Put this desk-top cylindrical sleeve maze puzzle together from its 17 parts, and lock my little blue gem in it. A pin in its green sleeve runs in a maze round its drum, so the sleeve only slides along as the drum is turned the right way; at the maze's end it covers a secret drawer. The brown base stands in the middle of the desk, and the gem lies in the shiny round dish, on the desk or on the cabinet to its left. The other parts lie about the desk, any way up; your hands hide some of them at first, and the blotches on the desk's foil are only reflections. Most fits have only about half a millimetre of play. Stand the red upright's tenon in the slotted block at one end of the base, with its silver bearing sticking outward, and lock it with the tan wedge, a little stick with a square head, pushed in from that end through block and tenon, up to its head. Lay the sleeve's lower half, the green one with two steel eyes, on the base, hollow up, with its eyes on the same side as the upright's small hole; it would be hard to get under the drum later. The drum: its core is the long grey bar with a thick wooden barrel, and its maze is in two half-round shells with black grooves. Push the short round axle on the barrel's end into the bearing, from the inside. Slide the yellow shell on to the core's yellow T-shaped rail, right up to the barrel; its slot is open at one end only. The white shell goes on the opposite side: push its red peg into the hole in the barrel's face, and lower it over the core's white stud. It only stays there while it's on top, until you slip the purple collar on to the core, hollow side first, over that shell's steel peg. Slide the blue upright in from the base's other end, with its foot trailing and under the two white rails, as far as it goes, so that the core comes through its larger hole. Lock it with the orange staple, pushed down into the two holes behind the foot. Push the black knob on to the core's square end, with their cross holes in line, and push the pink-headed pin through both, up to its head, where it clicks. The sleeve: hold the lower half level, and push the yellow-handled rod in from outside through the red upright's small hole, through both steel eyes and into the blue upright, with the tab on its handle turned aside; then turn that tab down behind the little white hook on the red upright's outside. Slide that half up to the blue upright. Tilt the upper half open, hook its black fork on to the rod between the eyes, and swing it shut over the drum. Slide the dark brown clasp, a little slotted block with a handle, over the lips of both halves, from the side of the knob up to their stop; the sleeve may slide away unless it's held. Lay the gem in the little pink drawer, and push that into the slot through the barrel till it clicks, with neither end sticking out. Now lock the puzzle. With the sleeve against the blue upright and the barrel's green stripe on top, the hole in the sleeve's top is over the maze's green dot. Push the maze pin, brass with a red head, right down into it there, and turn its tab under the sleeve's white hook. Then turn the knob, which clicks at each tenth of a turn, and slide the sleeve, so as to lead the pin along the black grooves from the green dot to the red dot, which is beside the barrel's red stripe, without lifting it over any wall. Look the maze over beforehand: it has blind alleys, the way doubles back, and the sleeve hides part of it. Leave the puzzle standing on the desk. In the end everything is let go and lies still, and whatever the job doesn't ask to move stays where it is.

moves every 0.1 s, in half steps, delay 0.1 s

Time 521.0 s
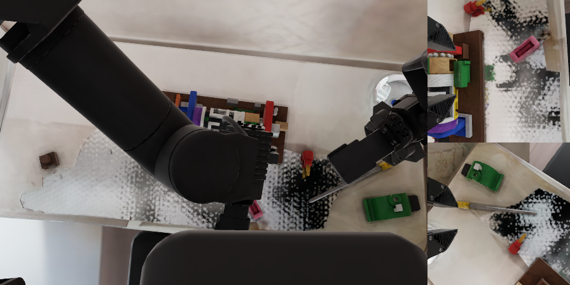C578 R571685288514599502449506586032e592543267 L511693289505596527401501516064e445580297

R526542474507506493500
R522534480504504494500
R519532485506504494500
R519530483506506494500e515544513
